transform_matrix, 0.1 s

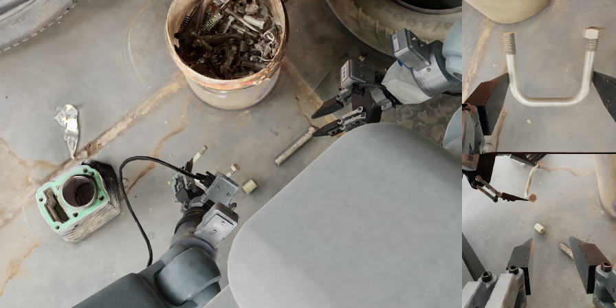R 184 -208 179, 29 70 -65, 67 -63 -39, 35. L 256 -24 86, 43 -48 -77, -90 -27 -33, 74. Camera 95 66 1445, 12 -10 -99, -67 -75 0
right matrix: 0.685 0.670 0.287 0.184 0.327 -0.635 0.700 -0.208 0.651 -0.386 -0.654 0.179; gripper: 0.035
left matrix: 0.044 -0.904 0.426 0.256 -0.835 -0.267 -0.481 -0.024 0.548 -0.334 -0.767 0.086; gripper: 0.074

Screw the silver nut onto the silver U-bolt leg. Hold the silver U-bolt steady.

right matrix: 0.684 0.671 0.287 0.184 0.328 -0.634 0.700 -0.209 0.652 -0.385 -0.654 0.179; gripper: 0.036
left matrix: 0.171 -0.909 0.380 0.259 -0.858 -0.327 -0.396 -0.022 0.485 -0.258 -0.836 0.082; gripper: 0.033
